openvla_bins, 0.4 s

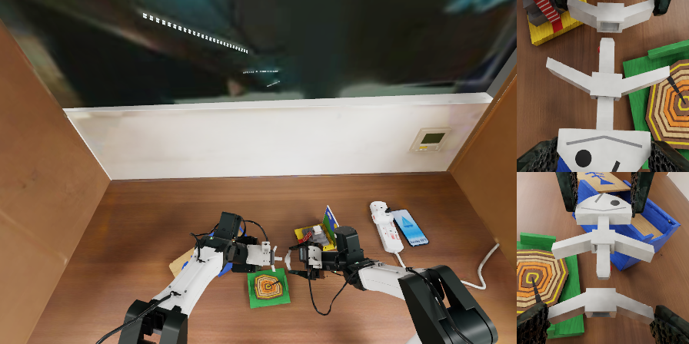R 114 284 798, -90 13 42, 6 -91 41, 61. L 1 273 793, 57 36 74, -6 91 -40, 51. Camera 882, -3 -69 -72

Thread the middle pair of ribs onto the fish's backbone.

125 127 128 127 127 128 146 128 128 128 128 128 128 118
